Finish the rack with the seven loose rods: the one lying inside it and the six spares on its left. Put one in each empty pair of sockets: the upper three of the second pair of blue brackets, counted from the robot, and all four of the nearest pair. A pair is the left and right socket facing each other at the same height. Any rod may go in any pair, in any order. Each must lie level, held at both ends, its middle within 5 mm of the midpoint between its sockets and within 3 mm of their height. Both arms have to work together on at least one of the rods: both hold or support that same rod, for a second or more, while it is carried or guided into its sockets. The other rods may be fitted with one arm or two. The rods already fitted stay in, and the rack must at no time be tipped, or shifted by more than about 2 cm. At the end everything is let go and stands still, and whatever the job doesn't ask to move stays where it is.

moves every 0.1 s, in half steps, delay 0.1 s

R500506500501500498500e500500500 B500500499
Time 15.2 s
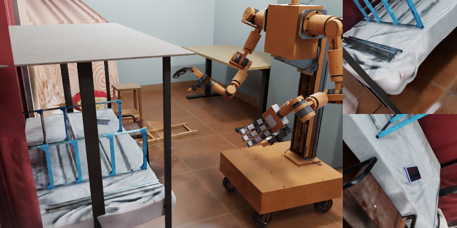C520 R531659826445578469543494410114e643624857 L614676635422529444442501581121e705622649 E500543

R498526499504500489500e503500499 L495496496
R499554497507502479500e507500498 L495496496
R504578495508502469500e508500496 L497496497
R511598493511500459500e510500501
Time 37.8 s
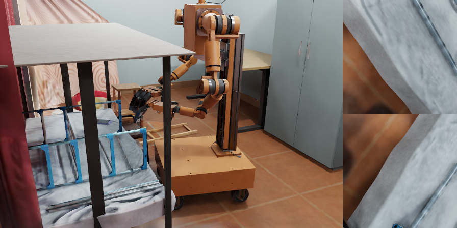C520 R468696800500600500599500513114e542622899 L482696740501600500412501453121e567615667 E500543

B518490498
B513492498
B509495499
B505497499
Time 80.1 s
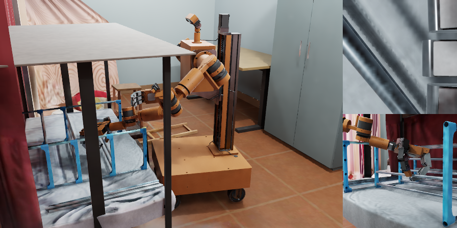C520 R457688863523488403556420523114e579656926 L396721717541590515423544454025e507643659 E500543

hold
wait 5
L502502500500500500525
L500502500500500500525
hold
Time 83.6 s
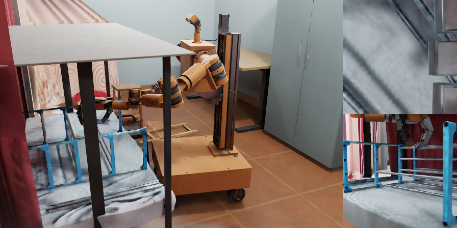C520 R457688863523488403556420523114e579656926 L392685716516599500414514452035e508627645 E500543

L501494484502498502500e510504492
L499476441503490505500e530506473
L499452386500482510500e556502451
L506426345499476514500e577496435
L514406309494472519500e594486428
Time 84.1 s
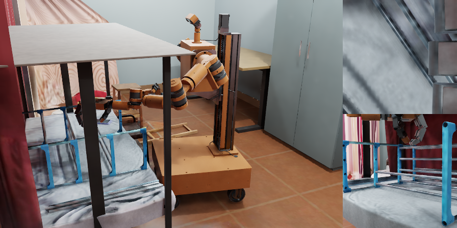C520 R458688864522488403556420523114e580656926 L391678700511599503417511445035e516627638 E500543

L528390302490470521500e602476431
L540384312484474521500e603468439
L545392342482478519500e592464452
L542410382481484515500e571468468
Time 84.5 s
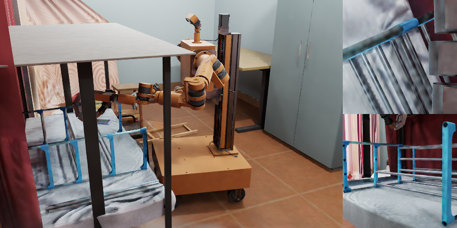C520 R458688864523488403556420523114e579656926 L397653659495600494430492429035e535622625 E500543

L528444434488490508500e544478482
L511484476e516492493
hold
hold
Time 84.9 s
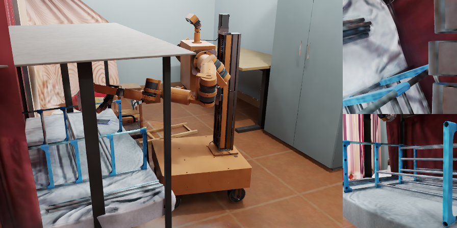C520 R457688863523488403556420523114e579656926 L403643646490599486436483425035e545617621 E500543

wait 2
L500502498e500500500
L498508489502498500500e500502500
L494518480506496499500e498508502
L491528472508494500500e495510503
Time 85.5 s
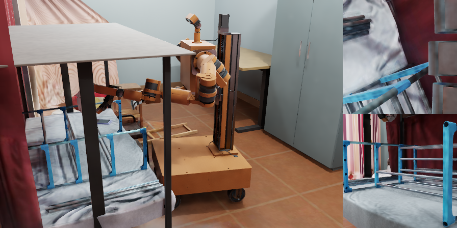C520 R457688863523488403556420523114e579656926 L403644645490599488436484425035e545618621 E500543

L489536461508492500500e493512505
L489540453508490500500e493516507
L489550451508488500500e490520508
L490556447508488500500e490520508
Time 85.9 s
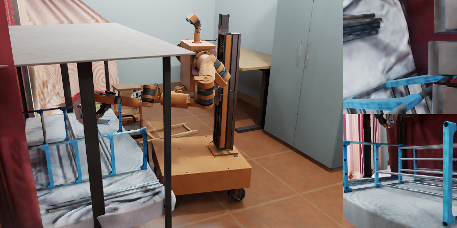C520 R457688863523488403556420523114e579656926 L400652637491599495441490420035e544621622 E500543

L492560446510490500500e490522510
L496564444510490500500e492524511
L500570447508490501500e492526513
L503572452508494501500e492528513
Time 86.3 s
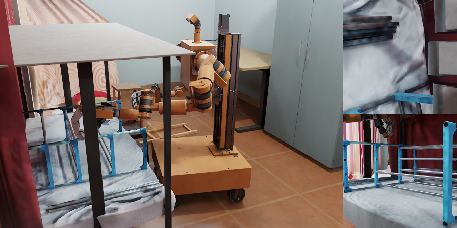C520 R457688863523488403556420523114e579656926 L399665625491600503448498415035e541626624 E500543

L506574458506496501500e491528515
L511576463504496499500e491528515
L515576472504500499500e493528515
L520578481506504499500e493528515
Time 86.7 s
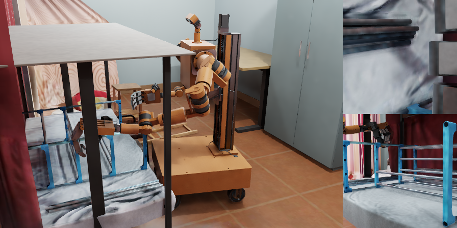C520 R457688863523488403556420523114e579656926 L400681617490599509451503413035e540632627 E500543

L523580488505506497500e495530515
L525578497503506494500e495528515
L530578504503508493500e497526516
L532576512505512493500e497526516
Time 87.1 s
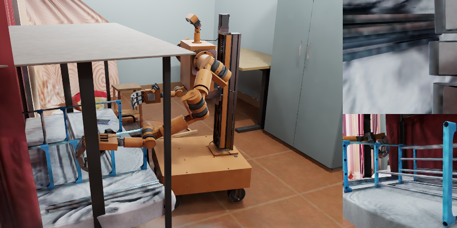C520 R457688863523488403556420523114e579656926 L406697615493599515447509415036e539637631 E500543

L534574517505512493500e497524516
L533570518504512491500e499522514
L535564521504510491500e500520512
L533558520504510491500e500516510
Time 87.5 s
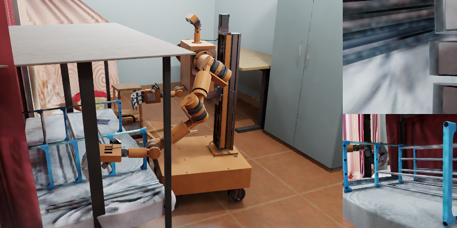C520 R457688863523488403556420523114e579656926 L413713618500598520441516421036e538642634 E500543

L529550520506510491500e500514510
L526540515503508493500e500512508
L520528512501506494500e503508505
L511516508e502504502
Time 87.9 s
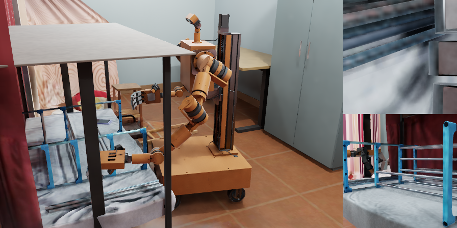C520 R457688863523488403556420523114e579656926 L419722622507597523438523425036e538645636 E500543

L504506503e500502500
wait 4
L500502502
L499504504
L499504504
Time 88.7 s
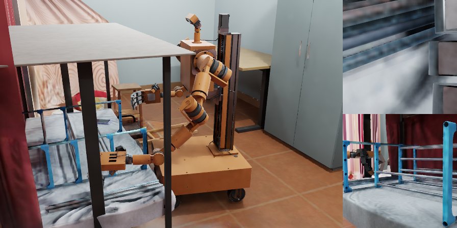C520 R457688863523488403556420523114e579656926 L420724623509597523437523426035e538646636 E500543

L499504504
L497502504
L497502504
L499504504
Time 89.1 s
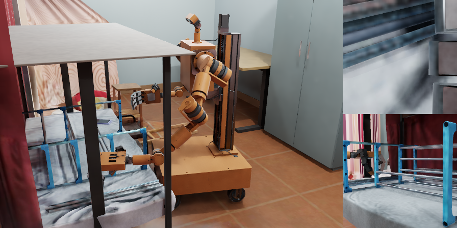C520 R457688863523488403556420523114e579656926 L419724624509597524437524426035e538646637 E500543

L499504504
L497504504
L499504504
L499502506
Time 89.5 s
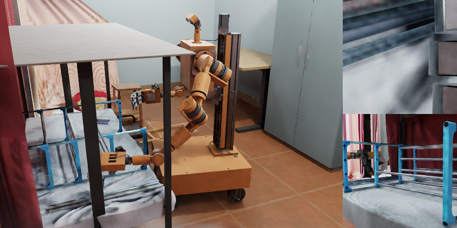C520 R457688863523488403556420523114e579656926 L419725624509597523437524426035e538647637 E500543

L497502506
L499504504
L499504504
L497504504
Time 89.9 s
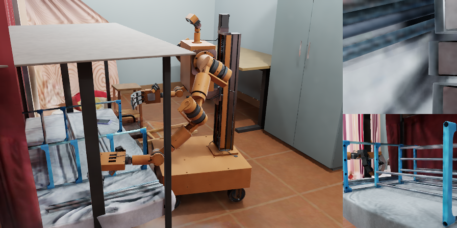C520 R457688863523488403556420523114e579656926 L419725625509597523437523426035e537647638 E500543

L497504504
L499502504
L499502504
L499504504
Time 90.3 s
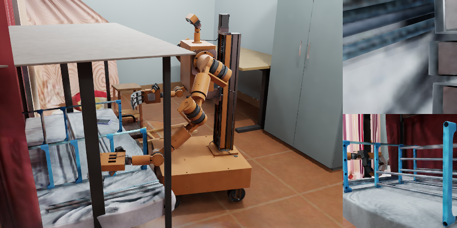C520 R457688863523488403556420523114e579656926 L418726626509597523437523426035e537647638 E500543

L499504504
L497504506
L497504504
L499502504
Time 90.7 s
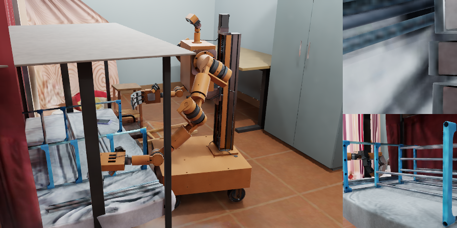C520 R457688863523488403556420523114e579656926 L418727627509597523437524426035e537648639 E500543

L499502504
L497504504
L499504504
L499502506
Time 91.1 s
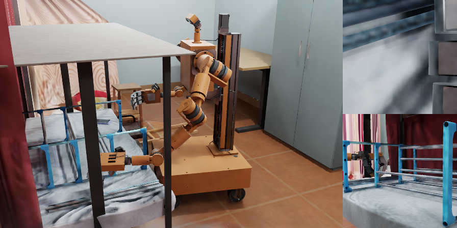C520 R457688863523488403556420523114e579656926 L418727627509597523437523426035e536648639 E500543

L497502504
L497504504
L499504506
L499504504
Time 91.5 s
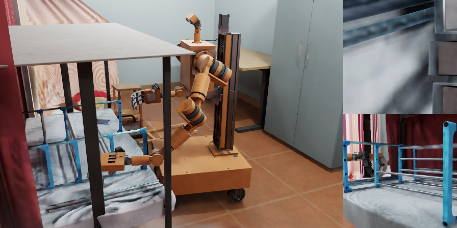C520 R457688863523488403556420523114e579656926 L417728628509597523437523426035e536649640 E500543

L497502504
L497502506
L499504504
L499504504
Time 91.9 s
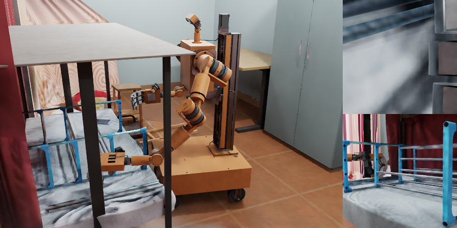C520 R457688863523488403556420523114e579656926 L417728629509597523437523426035e536649640 E500543

L497502504
L500504502
L500506502
L500506502
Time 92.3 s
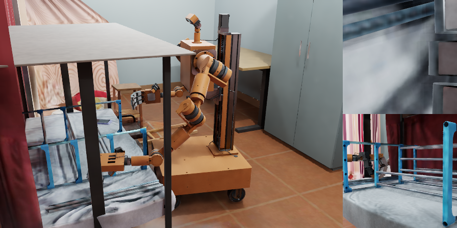C520 R457688863523488403556420523114e579656926 L417729629509597523437523426035e535650641 E500543

L500504500
L500504500
L500506502
L500506502
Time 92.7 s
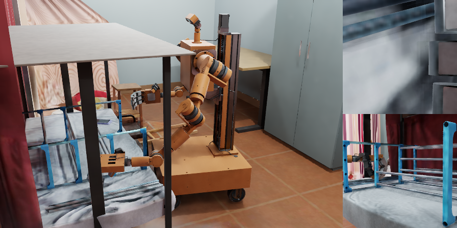C520 R457688863523488403556420523114e579656926 L417730629509597523437523426035e535650642 E500543

L500506500
L500506500
L500504502
L500504502
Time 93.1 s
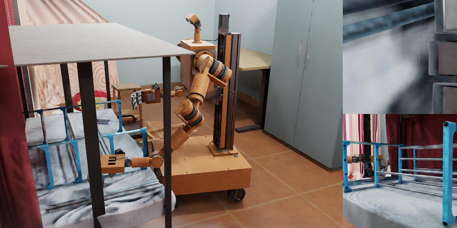C520 R457688863523488403556420523114e579656926 L417731629509597523437524426035e534651643 E500543

L500506500
L500506500
L500504500
L500506500
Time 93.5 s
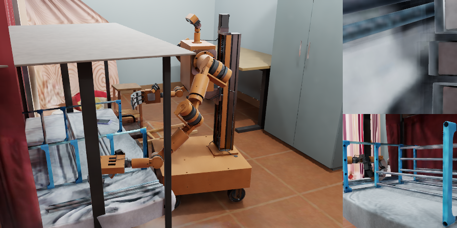C520 R457688863523488403556420523114e579656926 L417732629509597523437524426035e533652644 E500543

L500506502
L500506502
L500504500
L500504500
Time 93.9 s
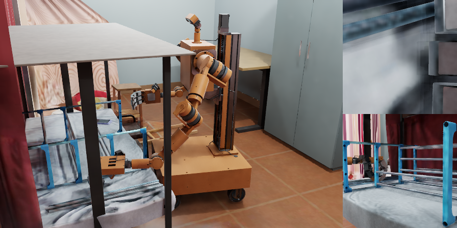C520 R457688863523488403556420523114e579656926 L417733629509597523437523426035e532652645 E500543

L500506502
L500506502
L500506500
L500506500
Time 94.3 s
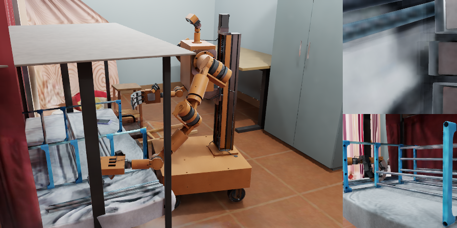C520 R457688863523488403556420523114e579656926 L417734629508597523437523426035e531653646 E500543

L500500500
L500500500
hold
hold
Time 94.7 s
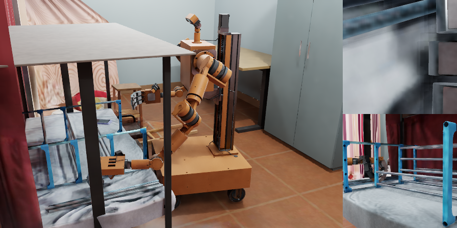C520 R457688863523488403556420523114e579656926 L417734630508597524437523426035e530653646 E500543

hold
L511502506
L522502510
L526502511
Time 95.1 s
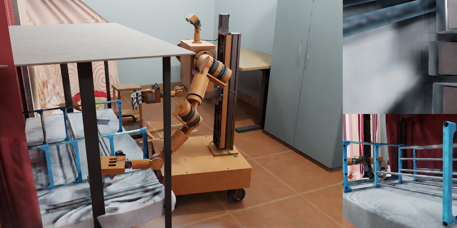C520 R457688863523488403556420523114e579656926 L418734631508597522437522426035e532653645 E500543

L527504509
L526506511
L526506511
L528504511
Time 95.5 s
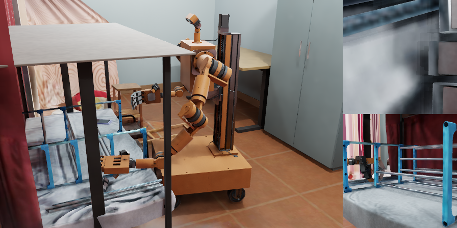C520 R457688863523488403556420523114e579656926 L423734633508597522437522426035e539652641 E500543

L521502508
L521502508
L524502511
L528504511
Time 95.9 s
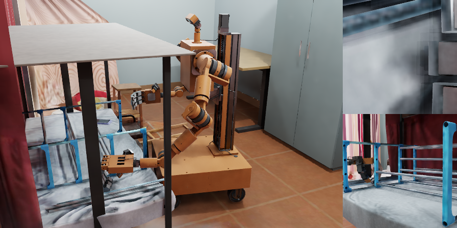C520 R457688863523488403556420523114e579656926 L428735635508597522437522426035e545652639 E500543

L526502511
L526502511
L526502511
L526502511
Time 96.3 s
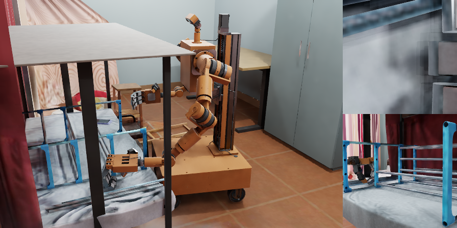C520 R457688863523488403556420523114e579656926 L433735638508597522437522426035e550651636 E500543

L523502508
L523502508
L524502511
L526504511
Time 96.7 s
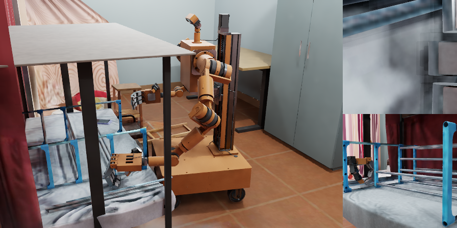C520 R457688863523488403556420523114e579656926 L438735640508597522437522426035e554649635 E500543

L526504511
L526502511
L526502511
L526502511
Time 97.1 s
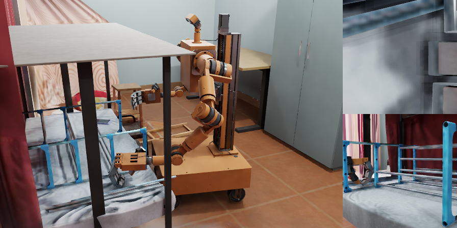C520 R457688863523488403556420523114e579656926 L443735642508597522437522426035e557648633 E500543

L521502508
L521504508
L524502511
L526502511
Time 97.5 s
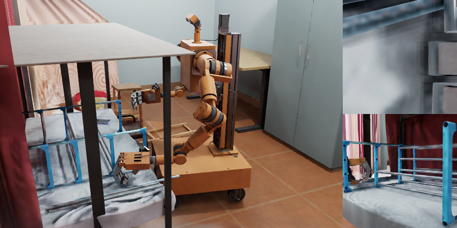C520 R457688863523488403556420523114e579656926 L448735644508597522437522426035e560647632 E500543

L526502511
L526502511
L526504511
L526504511
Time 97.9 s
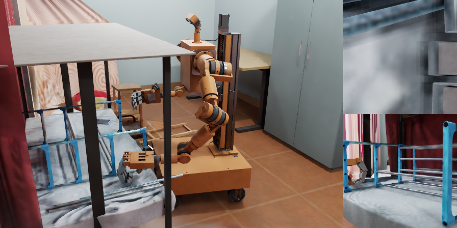C520 R457688863523488403556420523114e579656926 L453735647508597522437522426035e563645631 E500543

L523502508
L523502508
L524502511
L526502511
